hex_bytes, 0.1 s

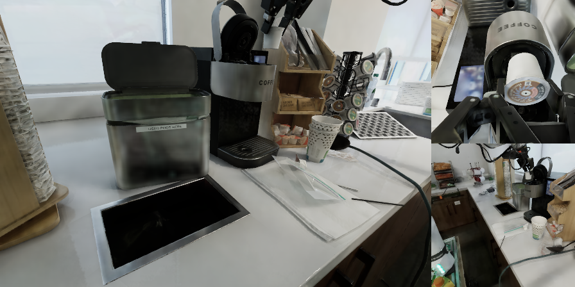R 135 -51 564, -26 90 35, -82 -1 -57, 50. Camera 319, 2 41 91, 100 -5 0

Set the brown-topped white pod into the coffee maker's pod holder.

7D9806820800800800E1C
